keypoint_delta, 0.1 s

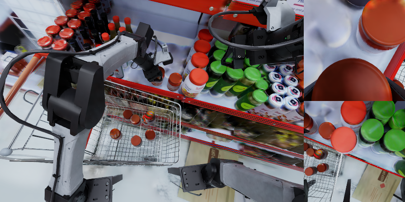R 251 247 252, -5 88 47, 99 -1 12, 98. L 53 496 394, 53 83 16, 30 -1 -96, 65. Camera 562, 5 89 45, 100 -5 0

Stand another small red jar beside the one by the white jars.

R500500500 L503491507498498533514492485
